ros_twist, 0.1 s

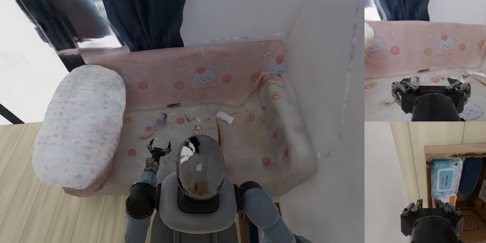R -37 -584 152, 42 1 -91, 8 100 5, 35. L 425 197 575, 96 -18 -23, -18 -98 0, 104. Camera -176 33 1718, 54 3 -84, 2 -100 -3

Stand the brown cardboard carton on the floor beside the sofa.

right_twist: {linear: {x: 0.010, y: 0.022, z: 0.216}, angular: {x: -0.02, y: 0.03, z: -0.06}}
right_gripper: {position: 0.050}
left_twist: {linear: {x: 0.000, y: 0.000, z: 0.000}, angular: {x: 0.00, y: 0.00, z: 0.00}}
left_gripper: {position: 0.104}
